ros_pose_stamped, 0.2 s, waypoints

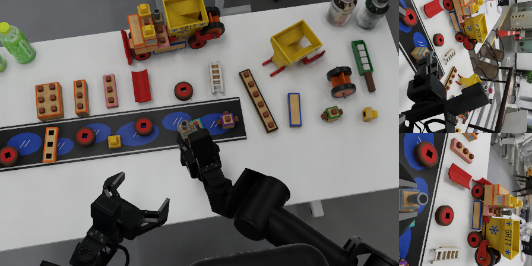R 469 23 84, 84 20 -50, 23 -97 0, 31. L 338 128 197, 71 -61 -36, -63 -77 6, 107. Camera 140 51 1113, 30 -5 -95, -16 -99 0
right_pose: {position: {x: 0.4695, y: 0.0233, z: 0.0841}, orientation: {x: -0.860, y: -0.099, z: -0.497, w: 0.057}}
right_gripper: {position: 0.0305}
left_pose: {position: {x: 0.3383, y: 0.1276, z: 0.1970}, orientation: {x: 0.781, y: -0.262, z: 0.524, w: 0.214}}
left_gripper: {position: 0.1066}

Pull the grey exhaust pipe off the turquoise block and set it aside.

right_pose: {position: {x: 0.4807, y: 0.0279, z: 0.0791}, orientation: {x: -0.860, y: -0.098, z: -0.497, w: 0.059}}
right_gripper: {position: 0.0299}
left_pose: {position: {x: 0.3382, y: 0.1274, z: 0.1970}, orientation: {x: 0.781, y: -0.263, z: 0.524, w: 0.214}}
